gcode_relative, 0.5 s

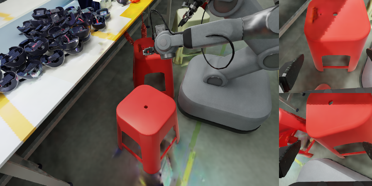R 197 -72 563, 41 61 -68, 36 -79 -50, 100. L 251 260 568, 41 -58 -70, -83 -56 -2, 100. Camera -21 954 1132, 32 -54 -78, -90 -42 -7

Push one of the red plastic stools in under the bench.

T1 G91 G1 X-20.1 Y22.5 Z-31.3 A1.5 B3.6 C1.6 S100.4
T2 G91 G1 X-2.0 Y-14.8 Z-34.0 A1.7 B2.1 C-2.8 S100.4
